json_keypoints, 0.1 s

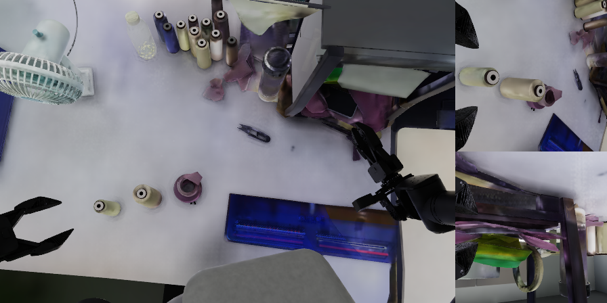R 512 -313 83, 86 49 -14, 12 7 99, 33. L 195 430 182, 44 -63 -64, -82 -57 0, 69. Camera 182 38 980, 25 2 -97, 8 -100 0
{"right": {"points": [408.2, -371.1, 99.2, 508.5, -314.4, 56.4, 514.8, -310.7, 108.7]}, "left": {"points": [142.8, 505.1, 259.4, 158.7, 404.4, 182.0, 232.0, 455.4, 182.1]}}

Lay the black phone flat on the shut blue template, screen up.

{"right": {"points": [416.3, -365.1, 96.3, 518.1, -309.0, 57.1, 523.2, -306.0, 106.9]}, "left": {"points": [142.8, 505.2, 259.4, 158.3, 404.1, 182.0, 232.3, 455.6, 182.1]}}
